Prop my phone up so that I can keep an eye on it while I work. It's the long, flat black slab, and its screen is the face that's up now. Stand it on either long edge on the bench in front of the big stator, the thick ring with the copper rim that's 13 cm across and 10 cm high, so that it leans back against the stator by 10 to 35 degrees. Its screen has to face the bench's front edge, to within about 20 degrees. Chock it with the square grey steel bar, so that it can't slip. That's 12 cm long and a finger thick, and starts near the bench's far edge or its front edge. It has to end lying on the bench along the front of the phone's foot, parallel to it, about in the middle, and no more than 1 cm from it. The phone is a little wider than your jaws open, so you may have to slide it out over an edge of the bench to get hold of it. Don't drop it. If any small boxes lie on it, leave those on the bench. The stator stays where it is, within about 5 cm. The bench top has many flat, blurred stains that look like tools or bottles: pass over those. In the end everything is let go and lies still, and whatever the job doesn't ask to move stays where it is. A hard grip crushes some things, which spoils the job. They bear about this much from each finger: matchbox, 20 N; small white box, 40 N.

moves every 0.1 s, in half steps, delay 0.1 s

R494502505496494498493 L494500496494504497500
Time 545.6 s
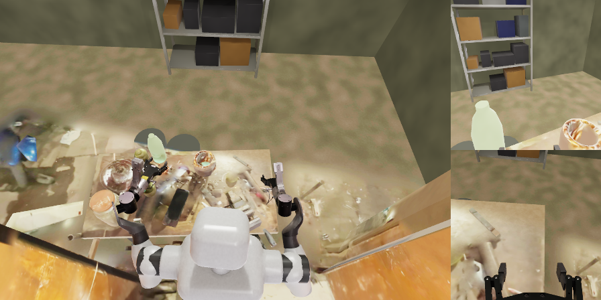C558 R561804399494557582600497509071e578796274 L422773404530527591595500469071e425799281

R489506513494490497493 L489500491488506495500
R478510528489480493489 L473496486477512490500
R469514537483472490493 L468494479465518485500
R462512551479464488489 L462508479463514491482
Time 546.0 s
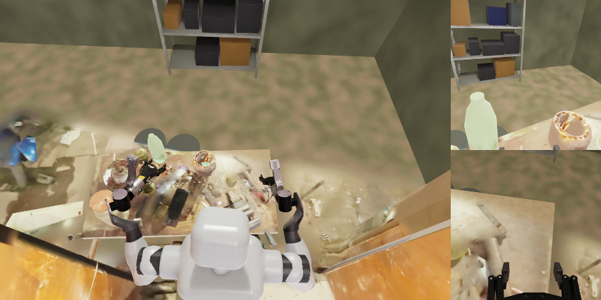C558 R557806402487563576598495520061e583793282 L421774401540537584592489462071e415795284

R459516557475460486492e589422630 L470524477462510495482
R461514561475458484489e585400638 L494560477463504505471
R470514566476460480493 L504598474460498517481e394408449
R462512565475458484489 L523622470460496523472e427426466
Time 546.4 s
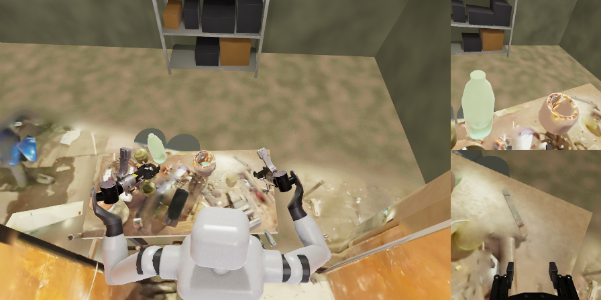C558 R547812412473578557587495549049e597779305 L418779397545554571589477461044e394783283

R462510565475458484492 L526626472464496527481
R473508562479464484495 L532618473468496525475
R471504556483468487500 L534614475470496524484
R478502540489478491500 L532602479472498522484
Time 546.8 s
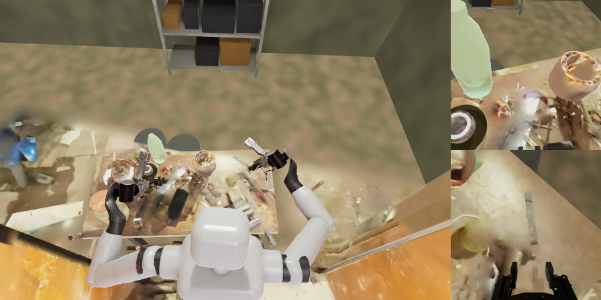C558 R538816422467589533569499573040e596760329 L422803392531576557594484471012e385773281

R487498529493486493500 L530594480474498518493e492490542
R495500516496494496500e482468525 L519566488483498515500
R497498508e495480512 L515542493489498509500
R504498504 L510518497e499496514
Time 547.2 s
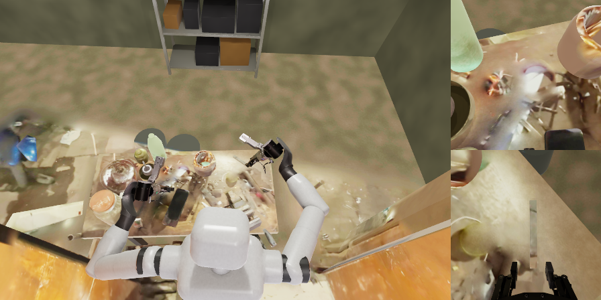C558 R535816426468591525562501578040e590751338 L427820389520587545596491475000e383772287

L504506498e494490505
hold
hold
hold
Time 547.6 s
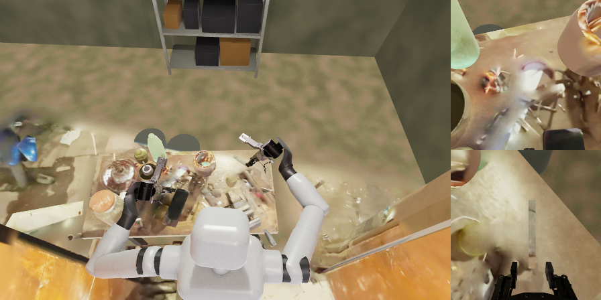C558 R536816427468591525562500578040e590751338 L428821388519588544597491475000e383771289

R498510502 L502512500500500500504
R494520505 L504524500
R485542509 L510540497e486478505
R481556510 L512548495e483476509
R481560510 L511542491
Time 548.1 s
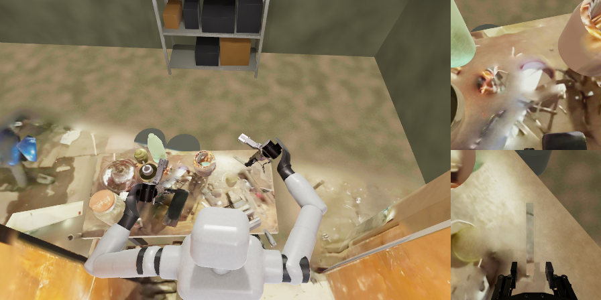C558 R534821429468591526562499578040e587752339 L429827389519588544597491476000e382770289

R481556510 L517528493
R486540505 L530514497500508500500e492486517
R492526501 L538506499500514500500e488478525
R496512500498500500494 L540500499500520502500
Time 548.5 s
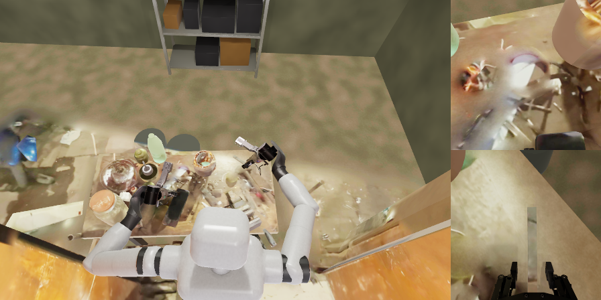C558 R532830431468591526562500578040e581755341 L434832388520588543596491472000e381768291

R496506498498500500494 L548498500500524500500
R496502498500500500488 L554500499500528500500
R498500498500500500488 L554500497500528500500e497484538
R498502498500500500488 L553500492500528500500e495478538
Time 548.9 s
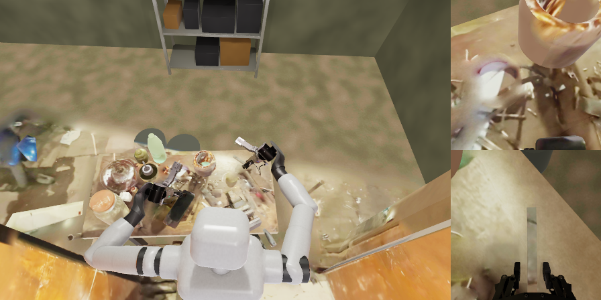C558 R531831431468591526562500578029e581756341 L444832387527588539589492456000e381767297

R500502498500500500488 L547498492500526500500
R500502498500500500488 L549498488500526500500
R500500500500500500490 L552500484500528500500
R500500500500500500492 L552500480500528500500
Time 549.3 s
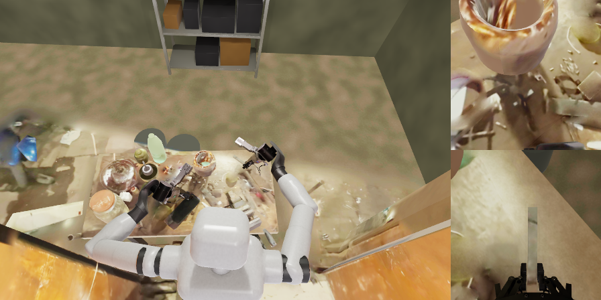C558 R531831431468591525562500578014e581756341 L454832385534588533579492440000e381765303

R500500500500500500493 L550498478500528500500e501482530
R500500500500500500495 L546498476500526500500e499480530
R500500500500500500495 L538498477500524500500
R500486500500500500504 L523492488500516500500
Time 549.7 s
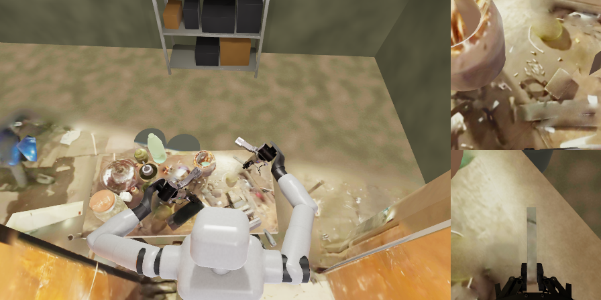C558 R531831431468591525562500578013e581756341 L463832381539588527568492427000e382763308

R500470500 L512486501500510500500
R498458504 L499468514
R497454506 L490454521
R498470504 L488454521e491468513
